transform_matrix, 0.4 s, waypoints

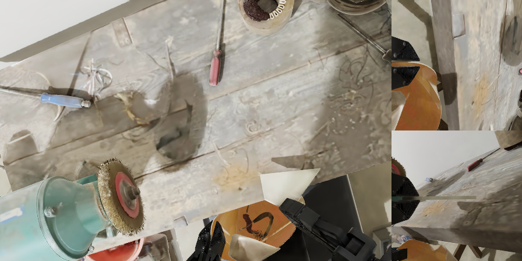R 103 -60 78, 64 65 -41, -60 8 -80, 5. L 56 118 -64, 71 -38 -60, -26 -93 27, 8. Camera 290 -71 850, 0 19 -98, -25 -95 -18
right matrix: 0.487 -0.599 0.636 0.103 -0.754 0.080 0.653 -0.060 -0.441 -0.797 -0.412 0.078; gripper: 0.005
left matrix: 0.657 -0.264 0.706 0.056 0.034 -0.925 -0.378 0.118 0.753 0.272 -0.599 -0.064; gripper: 0.008

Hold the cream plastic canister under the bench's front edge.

right matrix: 0.628 -0.222 0.746 0.102 -0.762 0.020 0.648 -0.152 -0.159 -0.975 -0.157 0.044; gripper: 0.000
left matrix: 0.701 -0.483 0.525 0.052 -0.128 -0.809 -0.573 0.109 0.701 0.334 -0.630 0.029; gripper: 0.000
